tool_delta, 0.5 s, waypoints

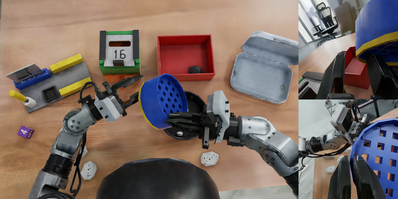R 46 524 92, -98 8 17, 19 40 90, 5. L -15 557 181, 87 -9 49, 47 44 -77, 25. Camera 689, 0 97 25, 100 0 0

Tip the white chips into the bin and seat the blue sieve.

R500500500500500500495 L499500509501500499499
